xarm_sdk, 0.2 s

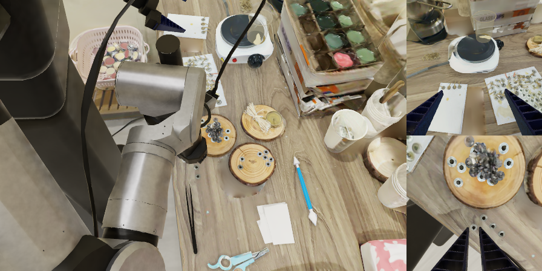R 206 -120 16, 10 10 -99, 71 -71 0, 18. L 248 219 113, 82 -13 -56, -17 -99 -2, 103. Camera 201 -418 682, 7 46 -88, 99 -15 0
right.set_servo_cartesian([206.3, -120.1, 15.8, -179.9, -8.4, 44.9])
right.set_gripper_position(150)
left.set_servo_cartesian([247.7, 218.7, 112.8, -178.1, -55.6, -11.2])
left.set_gripper_position(850)

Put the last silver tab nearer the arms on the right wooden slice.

right.set_servo_cartesian([205.5, -119.7, 11.9, -179.8, -8.3, 44.9])
right.set_gripper_position(162)
